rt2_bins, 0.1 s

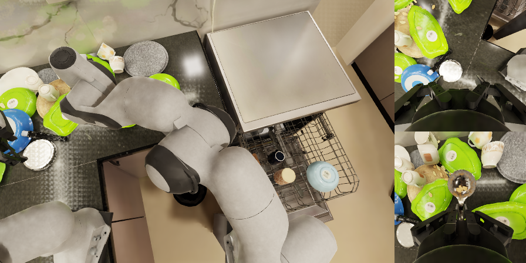R 510 353 110, 18 22 -96, 34 -93 -15, 13. L 244 518 185, 1 0 -100, -75 -66 -1, 85. Camera 100 -106 901, 33 2 -94, 7 -100 0

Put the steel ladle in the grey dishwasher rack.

0 128 105 130 128 128 128 255 128 128 128 128 128 128 0
